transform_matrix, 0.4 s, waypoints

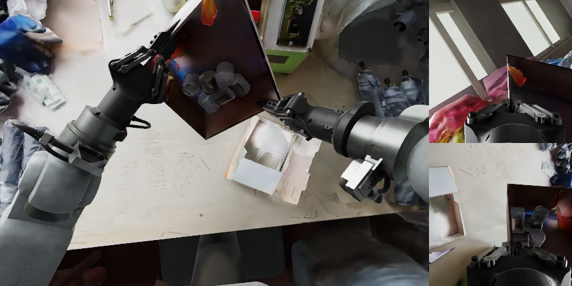R 378 -121 200, 41 52 -75, 50 56 66, 4. L 488 8 317, 73 -68 6, -56 -64 -53, 6. Camera 296 -28 699, 4 0 -100, -11 -99 -1
right matrix: -0.764 0.497 0.411 0.378 0.644 0.561 0.519 -0.121 0.028 0.661 -0.749 0.200; gripper: 0.004
left matrix: -0.400 -0.559 0.726 0.488 -0.355 -0.636 -0.685 0.008 0.845 -0.532 0.056 0.317; gripper: 0.006

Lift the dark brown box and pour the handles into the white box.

right matrix: -0.727 0.325 0.605 0.386 0.672 0.518 0.530 -0.216 -0.141 0.792 -0.595 0.188; gripper: 0.000
left matrix: -0.614 -0.409 0.675 0.462 -0.354 -0.622 -0.698 -0.091 0.706 -0.668 0.237 0.334; gripper: 0.000
